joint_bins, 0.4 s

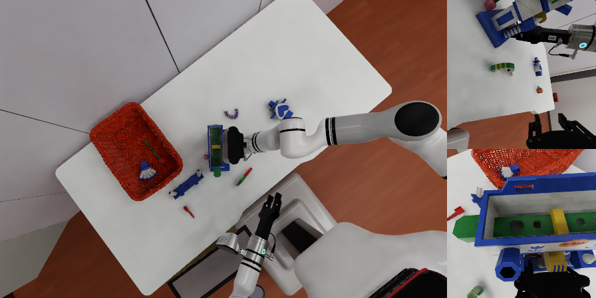R joints 75 105 19 51 91 -31 180, 429 29 35, 25 38 -89, 82 -58 -1, 33. L joints 29 -104 -57 -102 -94 42 -164, 208 9 92, 40 -82 -40, 0 -44 90, 39. Camera 381 80 825, 8 -6 -100, -61 -79 0

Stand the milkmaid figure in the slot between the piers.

134 92 122 181 112 126 167 142 128 128 128 128 128 128 128 165
